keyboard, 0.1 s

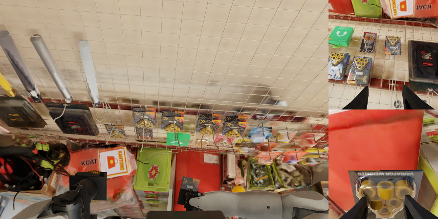R 122 1285 252, 1 96 26, -98 -5 20, 42. L -195 813 222, 9 80 60, -100 6 6, 42. Camera 1434, 1 87 49, 100 -1 0

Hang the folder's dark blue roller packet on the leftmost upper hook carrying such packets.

R> a3 r6 i1 q1 j1 x27 L> w1 x2
